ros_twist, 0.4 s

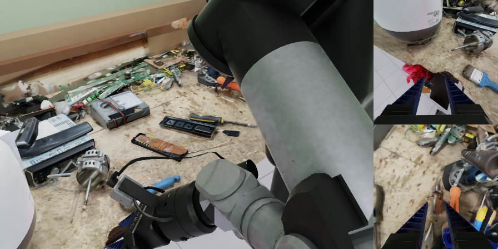R 430 -310 42, 47 19 -86, 37 -93 0, 43. L 172 348 59, 71 39 -59, 47 -88 -1, 55. Camera -225 549 637, 57 -58 -59, -71 -70 0

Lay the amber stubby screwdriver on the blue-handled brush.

right_twist: {linear: {x: 0.001, y: -0.001, z: -0.025}, angular: {x: 0.00, y: 0.00, z: 0.02}}
right_gripper: {position: 0.042}
left_twist: {linear: {x: 0.000, y: 0.000, z: 0.000}, angular: {x: 0.00, y: 0.00, z: 0.00}}
left_gripper: {position: 0.056}
